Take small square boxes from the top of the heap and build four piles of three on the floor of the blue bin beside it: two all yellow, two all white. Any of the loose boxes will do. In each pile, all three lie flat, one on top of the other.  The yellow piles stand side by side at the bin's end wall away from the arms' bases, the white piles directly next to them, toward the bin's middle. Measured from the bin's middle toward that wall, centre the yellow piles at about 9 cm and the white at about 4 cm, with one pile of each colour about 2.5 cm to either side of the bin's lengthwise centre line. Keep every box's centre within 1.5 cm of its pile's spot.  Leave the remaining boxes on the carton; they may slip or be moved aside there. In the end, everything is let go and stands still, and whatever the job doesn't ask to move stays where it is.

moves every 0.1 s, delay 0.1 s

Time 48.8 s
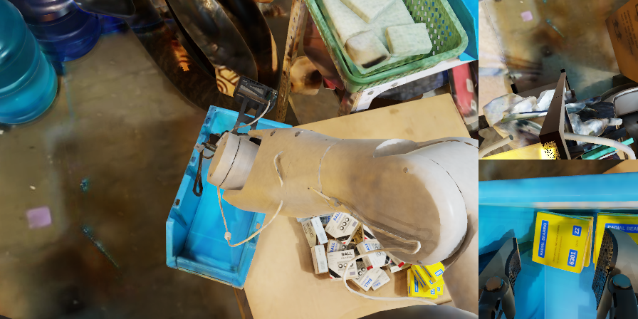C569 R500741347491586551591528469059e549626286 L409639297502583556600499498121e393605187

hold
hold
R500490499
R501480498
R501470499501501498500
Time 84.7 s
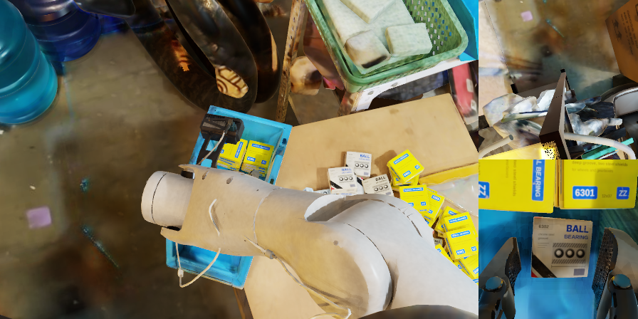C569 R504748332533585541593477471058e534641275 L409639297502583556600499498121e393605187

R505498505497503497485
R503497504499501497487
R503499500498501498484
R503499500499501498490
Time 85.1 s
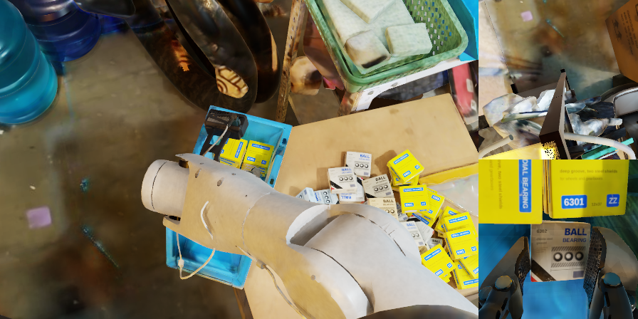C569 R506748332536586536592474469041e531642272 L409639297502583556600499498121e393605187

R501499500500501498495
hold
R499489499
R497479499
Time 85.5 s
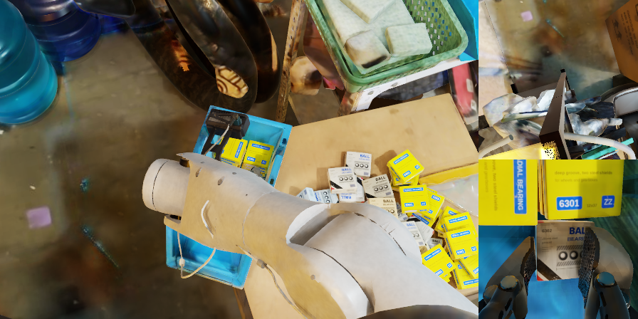C569 R507747332537586535591474469034e531640272 L409639297502583556600499498121e393605187

R496467502502500500500
R497460502504500502500
R496455501510499507528
R496452501515499511528
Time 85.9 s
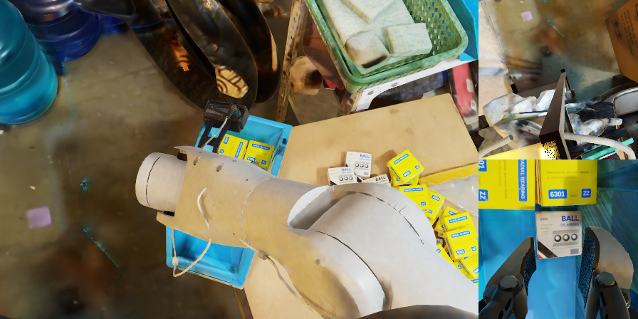C569 R505735332534585540592478468039e531626273 L409639297502583556600499498121e393605187

R495449495515499511518e518442501
R493447491515498511500e523450502
R494470491507499507500
R499490496
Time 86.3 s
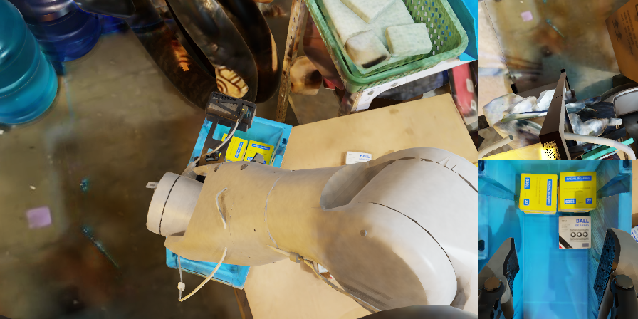C569 R502716330520579558595500468062e536605273 L409639297502583556600499498121e393605187

hold
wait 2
R501499502e502499501
R505499508500499501500e506497503
R512499516500497502500e512495507
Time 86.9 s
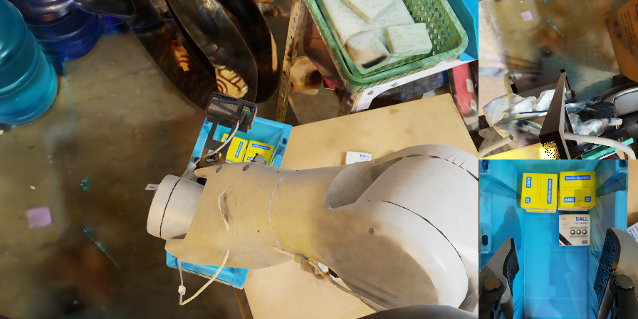C569 R502715330519579558595500468062e537603273 L409639297502583556600499498121e393605187

R520499522499496502500e518493510
R527500525497495502500e523492512
R532502525496493502500e527491513
R538504522495492501500e531491513
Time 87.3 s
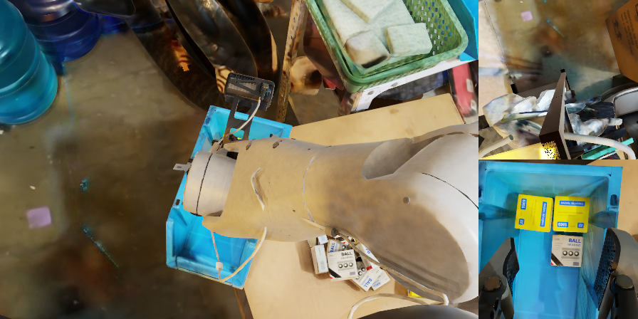C569 R509715338511581557597503477062e544601277 L409639297502583556600499498121e393605187

R543506515493492500500e533491513
R547508508491492500500e535491511
R549509501489492499500e536492510
R550510495488492498500e535494508
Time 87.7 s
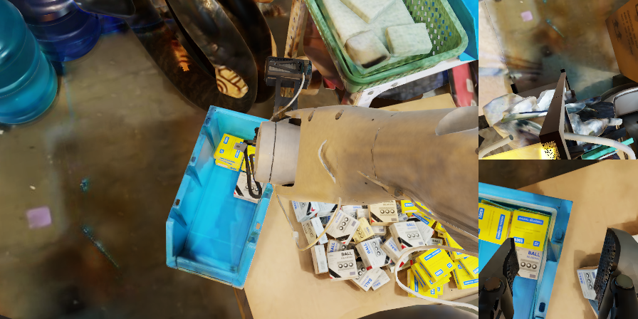C569 R525718343504587549600501491062e557598282 L409639297502583556600499498121e393605187

R547511489488492498500e532495506
R543511485489493497500e529496504
R537509484490494498500e524497503
R527507486492496499500e518498501
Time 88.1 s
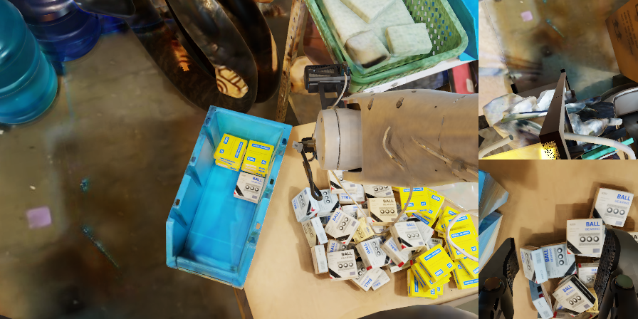C569 R543723338502594534600497504062e569596284 L409639297502583556600499498121e393605187

R518504491495498499500e511499501
R507501496e505499500
R502500499
hold
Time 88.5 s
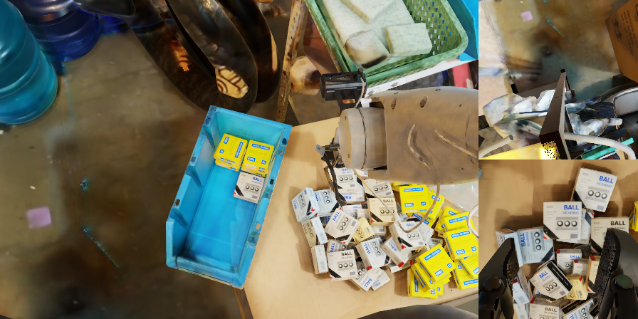C569 R549724335502596528600496507062e573596284 L409639297502583556600499498121e393605187

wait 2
R501514498
R502529497
R503538495
R504539496
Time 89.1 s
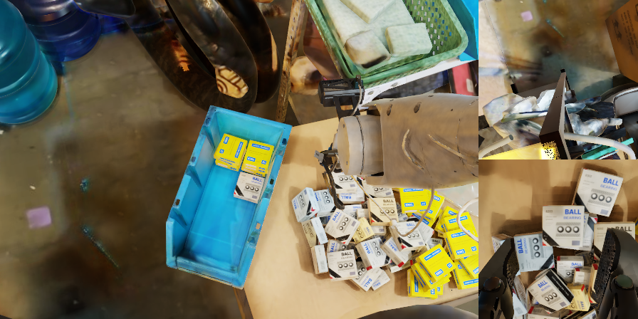C569 R549729335501596528600497507062e573599286 L409639297502583556600499498121e393605187

R503538496
R503528497
R502518497
R501511500
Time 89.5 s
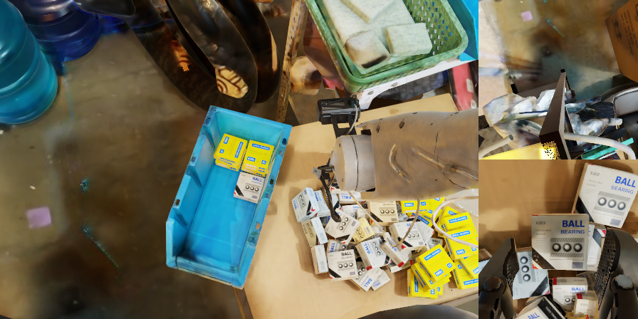C569 R550743333501596528600497507062e571610290 L409639297502583556600499498121e393605187

R500510499
R500508500
R500507500
R500504500500500500460
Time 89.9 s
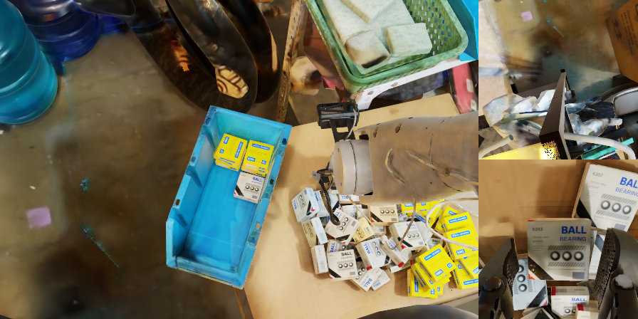C569 R550747333502596528600497507062e571613290 L409639297502583556600499498121e393605187

R500501500500500500460
R500500500500500500460
R500500500500500500460
R500500501500500500460
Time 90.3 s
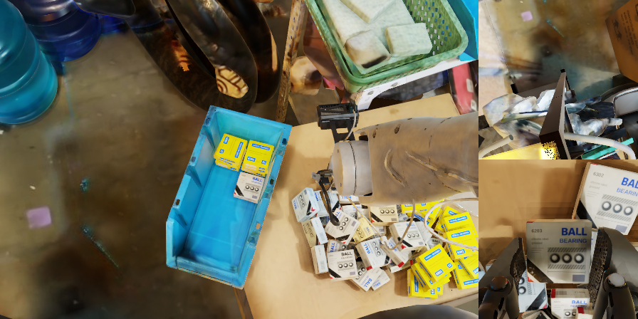C569 R550747333502596527600497507051e571613290 L409639297502583556600499498121e393605187

R500492501
R499484501
R499474502
R498468501
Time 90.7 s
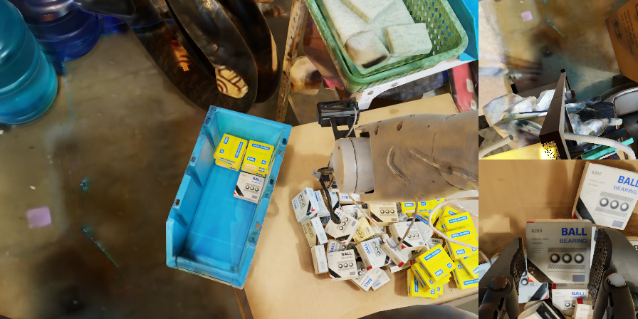C569 R550743333502596527600496507051e571610289 L409639297502583556600499498121e393605187

R489456503
R481446504
R484464505
R493487503
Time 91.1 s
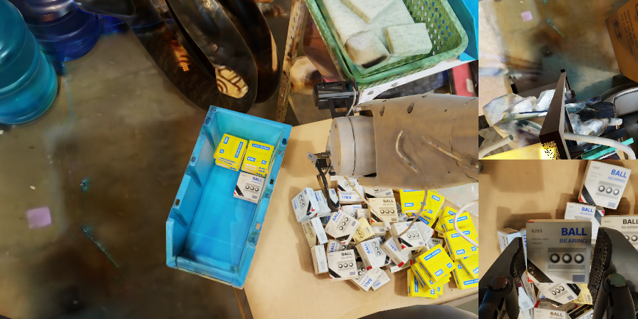C569 R546727334502596527600496506051e571598286 L409639297502583556600499498121e393605187

hold
hold
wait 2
R490491500502502501490
R479482500503504503490
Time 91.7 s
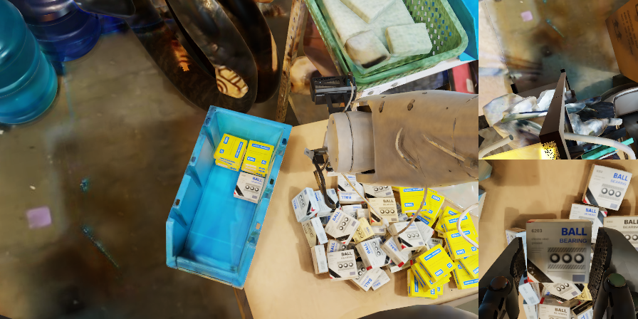C569 R545725334502596528600497506051e571596284 L409639297502583556600499498121e393605187

R469479501505505504490
R467481501506506504490
R465483499505505505490
R465486499505506505490
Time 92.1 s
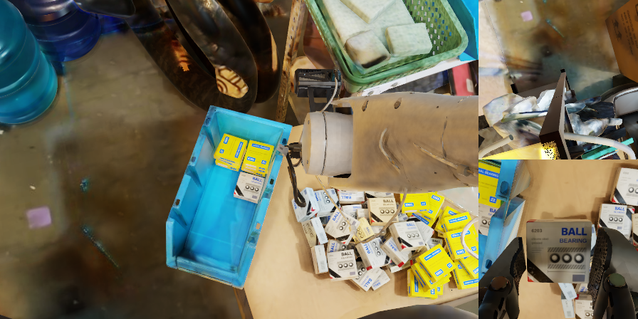C569 R533718334499594534600502497051e569593282 L409639297502583556600499498121e393605187

R464489499506507506490
R463491499506507506490
R463497498506507505490
R462501499506507505490
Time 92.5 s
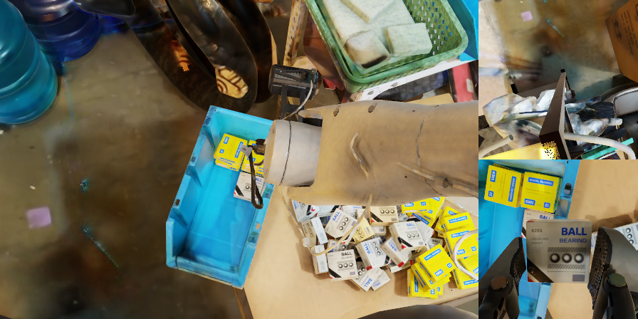C569 R519713334497590542598510486051e564594282 L409639297502583556600499498121e393605187

R462505497506507505490
R466513498506507505490
R468521497505507506490
R471525497505507505490
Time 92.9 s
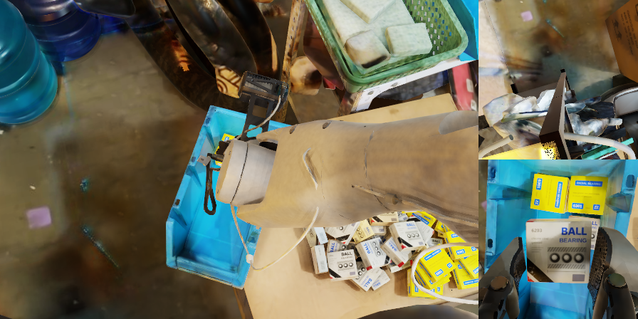C569 R505716334495586551595520476051e556600282 L409639297502583556600499498121e393605187

R479531497504505504490
R487536497503504503490
R493539497502505502490
R495538499501503501490e496539506
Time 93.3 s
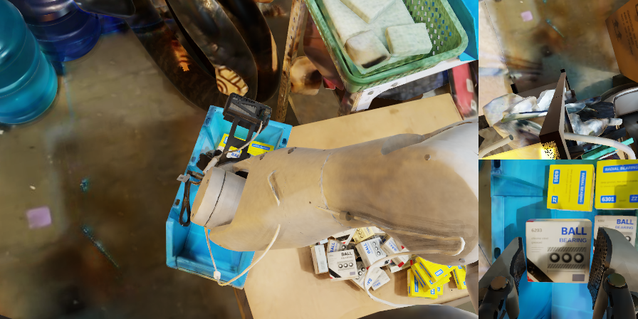C569 R498726334495582557592526471051e549611284 L409639297502583556600499498121e393605187

R497538501e500539505
R500530502
R500522502
R499513502
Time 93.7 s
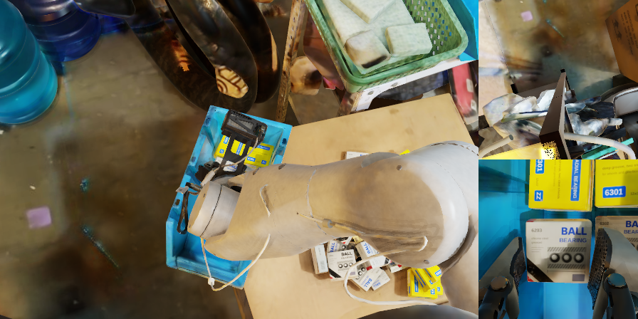C569 R497740334495582557591527468051e548626285 L409639297502583556600499498121e393605187

R499509500
R500504500501499501514e505507502
R500502501501499501509e506504503
R501501500500501500507
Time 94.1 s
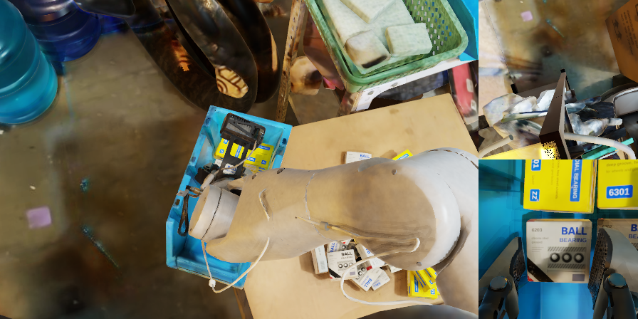C569 R496743335495581558591528469055e548629285 L409639297502583556600499498121e393605187

hold
hold
hold
R501490499
R501480498
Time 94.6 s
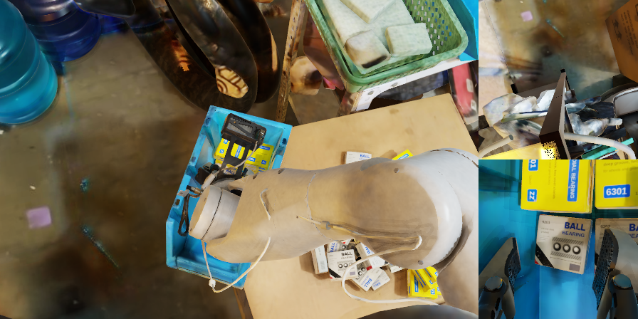C569 R496743334495581558591528469059e548629285 L409639297502583556600499498121e393605187

R501476500
R501477501
R504466499500500491500
R507453497500501483500
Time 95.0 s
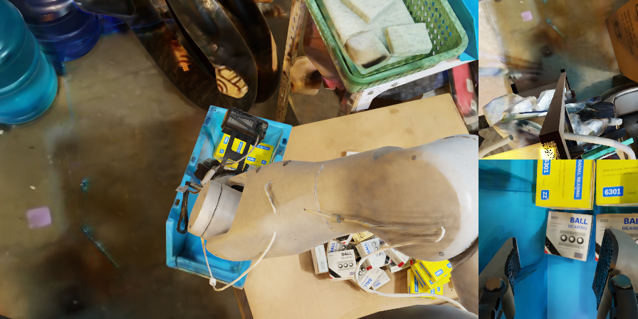C569 R498734333498582557592525468059e549622286 L409639297502583556600499498121e393605187

R505447493502500482500e492470490
R509449487502500482500e493471489
R505472489500500490500
R498489498
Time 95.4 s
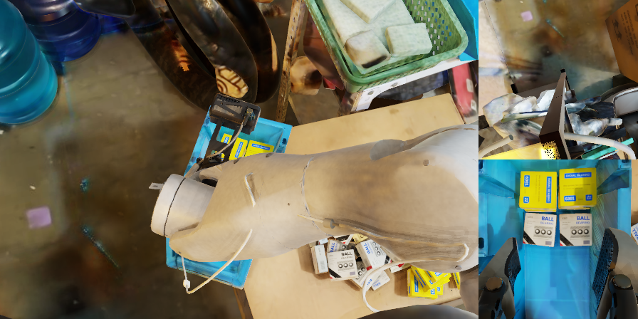C569 R502716330519580557594501467059e547611282 L409639297502583556600499498121e393605187

hold
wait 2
R504500503e502498501
R515501512502498500500e509494503
R531501523502496500500e518488505
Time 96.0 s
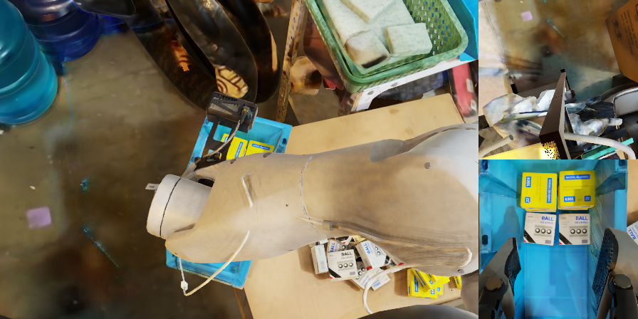C569 R503715330519579558595501468059e547609282 L409639297502583556600499498121e393605187

R549503528501495499500e526483507
R562504528499493499500e533479506
R572508518495492498500e539477505
R579510504491492498500e543477503
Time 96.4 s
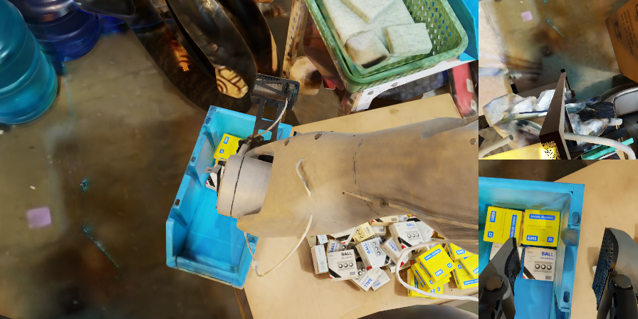C569 R518717339513579560597501477059e555604284 L409639297502583556600499498121e393605187

R580513487486492498500e544478500
R576515471483492499500e542480497
R567514460483493500500e539483495
R556512455483494500500e534487494
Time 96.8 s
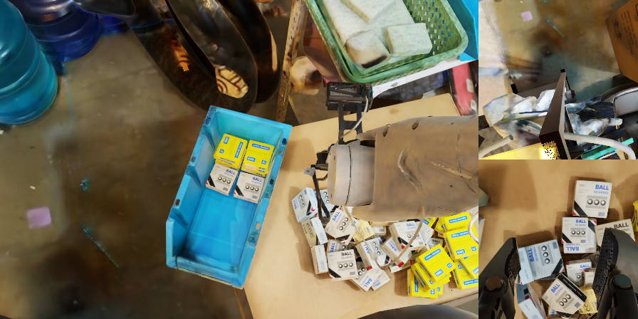C569 R551723332506590543600496494059e573595284 L409639297502583556600499498121e393605187

R540509460486496500500e526491495
R523504475491498500500e516495497
R508501490496500501500e507498498
hold
